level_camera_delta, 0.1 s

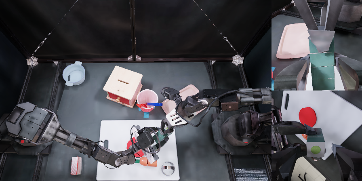R 120 775 210, -42 87 -25, 76 49 43, 60. L 98 802 197, 84 27 48, 49 1 -87, 36. Camera 937, -1 89 45, 100 2 0

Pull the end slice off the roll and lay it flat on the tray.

R500500500500500500460 L500500500500500500464
